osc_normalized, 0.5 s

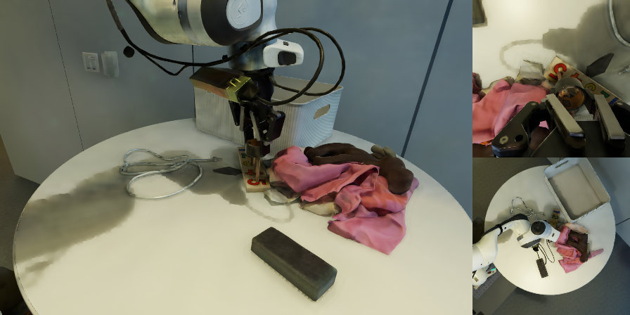R 482 -186 98, 16 -6 -99, 48 88 2, 46. Camera -55 -354 343, 83 33 -44, 38 -92 3

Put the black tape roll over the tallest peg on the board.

[-0.003, -0.004, 0.001, 0.000, 0.000, 0.000, 0.87]
